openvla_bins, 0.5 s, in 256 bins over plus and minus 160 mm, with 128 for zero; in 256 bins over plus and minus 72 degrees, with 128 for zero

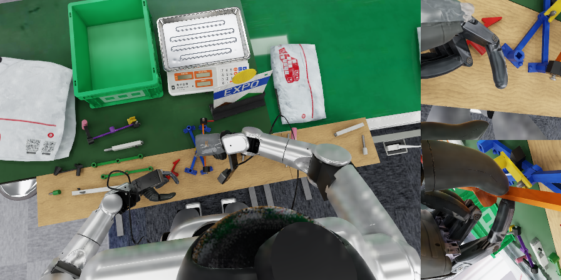R -20 53 957, -15 -11 98, -99 0 -15, 4, tips 60 147 90, 65 135 129, 26 100 80, 23 99 84, 8 124 87. L -122 166 897, 89 37 25, -17 80 -57, 33, tips 41 -130 116, 23 -140 147, -11 -109 87, -17 -111 85, -26 -133 88. Camera 1008, 0 -22 -98

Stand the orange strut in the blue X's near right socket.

128 128 128 127 128 128 60 131 124 136 129 133 130 128 128 128 128 128 128 128 128 128 113 118 132 130 119 128 87 128 128 128 128 128 128 128 128 128 128 128 128 128 128 128
